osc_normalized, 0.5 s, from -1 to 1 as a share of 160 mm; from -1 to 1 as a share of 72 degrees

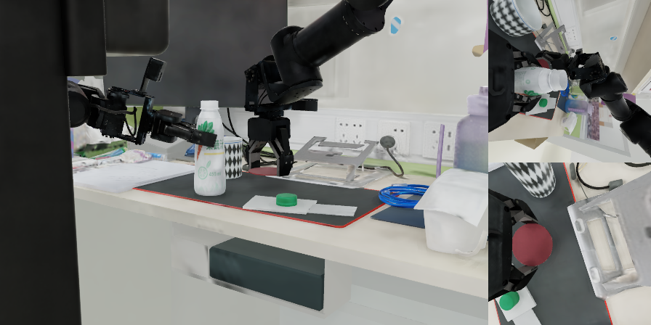R 343 -59 36, 0 0 -100, -26 -96 0, 88. L 234 4 120, 55 -79 -25, -82 -57 -1, 57. Camera -600 -714 267, 78 60 -18, 61 -80 0

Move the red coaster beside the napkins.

[-0.010, -0.507, 0.006, -0.004, 0.003, -0.145, 0.12, 0.000, 0.000, 0.000, 0.000, 0.000, 0.000, 0.69]
